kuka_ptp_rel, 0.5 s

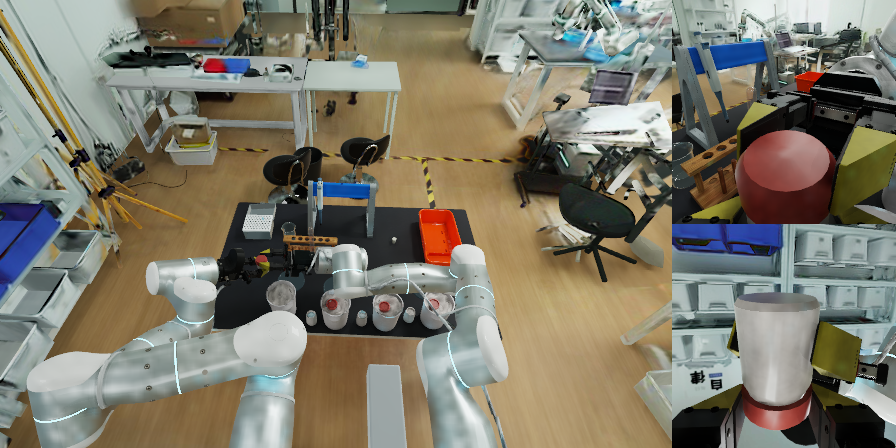R joints -39 27 -59 110 46 77 111, 620 338 263, -15 97 19, -99 -15 1, 42. L joints 102 112 41 127 15 57 20, 618 344 224, 50 -71 -50, -82 -58 1, 41. Camera -98 51 1269, 67 2 -75, 4 -100 0

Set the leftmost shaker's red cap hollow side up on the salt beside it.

R: PTP_REL {A1 -9.69, A2 -5.70, A3 0.90, A4 -5.17, A5 -5.99, A6 -13.74, A7 9.57}
R: GRIP(24.8)
L: PTP_REL {A1 2.34, A2 -9.63, A3 -3.29, A4 -15.54, A5 -0.37, A6 -26.98, A7 8.02}
L: GRIP(25.0)
